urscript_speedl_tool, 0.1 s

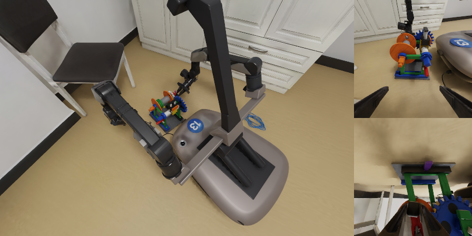R 5 919 800, -68 43 -60, 66 -1 -75, 21. L -229 819 509, 51 71 49, 69 1 -72, 95. Camera 1061, 0 85 53, 100 0 0

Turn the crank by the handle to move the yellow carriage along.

speedl(in_tool([-0.004, -0.018, -0.001, 0.00, 0.00, 0.00]), a=5) # right
rq_move(255) # right
speedl(in_tool([0.000, 0.000, 0.000, 0.00, 0.00, 0.00]), a=5) # left
rq_move(0) # left
